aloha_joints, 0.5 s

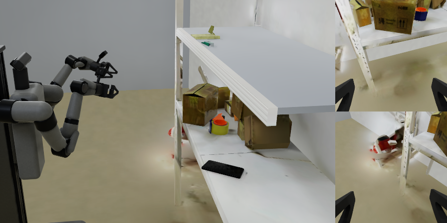R joints 1 -25 -63 -131 -6 85 7, 402 248 215, 58 75 -33, 79 -62 -1, 90. L joints 18 55 80 -115 38 58 -71, 422 524 232, 89 -29 -35, -31 -95 0, 89. Torso joints 419. Base. Camera 436 -1725 814, 13 93 -34, 99 -13 0
[0.307, 0.958, 1.400, -2.002, 0.665, 1.020, -1.246, 0.99, 0.017, -0.440, -1.102, -2.293, -0.097, 1.475, 0.128, 0.99, 0.419, 0.000, 0.000, 0.000]

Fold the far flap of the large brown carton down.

[0.307, 0.958, 1.400, -2.002, 0.665, 1.020, -1.246, 0.99, 0.017, -0.440, -1.102, -2.293, -0.098, 1.475, 0.128, 0.99, 0.419, 0.024, -0.001, -0.014]
